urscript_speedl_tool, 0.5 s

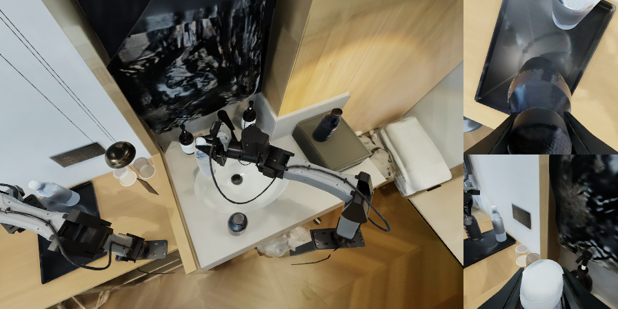R -96 625 369, -95 12 28, 28 -1 96, 31. L -636 755 164, -19 98 9, 66 6 75, 38. Camera 889, 0 89 46, 100 0 0

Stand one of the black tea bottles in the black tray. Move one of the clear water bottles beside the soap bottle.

speedl(in_tool([-0.016, -0.002, 0.119, -0.05, 0.04, 0.00]), a=5) # right
rq_move(255) # right
speedl(in_tool([0.007, -0.077, 0.005, -0.06, 0.00, 0.27]), a=5) # left
rq_move(255) # left
